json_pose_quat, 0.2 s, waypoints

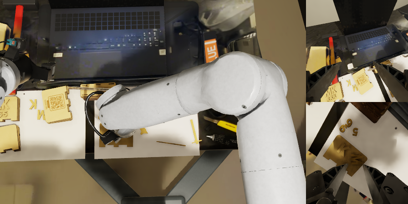R 293 72 24, -1 1 -100, 59 -81 -1, 36. L 449 284 183, 52 -18 -83, -29 -96 2, 83. Camera 104 2 1092, 25 -1 -97, -3 -100 0
{"right": {"position": [0.293, 0.072, 0.024], "rotation": [0.003, -0.950, -0.311, 0.002], "gripper": 0.036}, "left": {"position": [0.449, 0.284, 0.183], "rotation": [0.054, 0.948, -0.139, 0.283], "gripper": 0.083}}

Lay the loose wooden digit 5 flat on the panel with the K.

{"right": {"position": [0.295, 0.072, 0.041], "rotation": [0.002, -0.949, -0.316, 0.000]}}
